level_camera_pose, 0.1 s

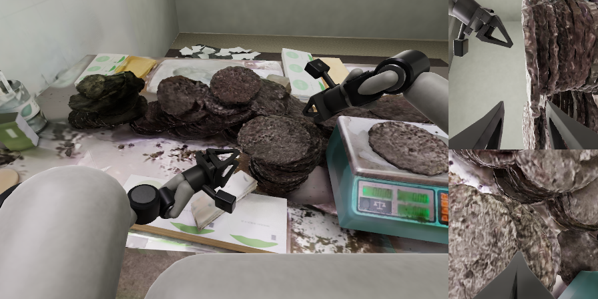R 230 372 506, -36 76 54, 82 -1 57, 0. L 27 413 370, 82 0 57, 0 100 0, 39. Base. Camera 628, 0 72 70, 100 0 0
R558593376464576554582499557000 L507603342582500557500600500039 B500500500

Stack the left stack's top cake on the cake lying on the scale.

R557593376463576553582499557000 L507603342582500557500600500038
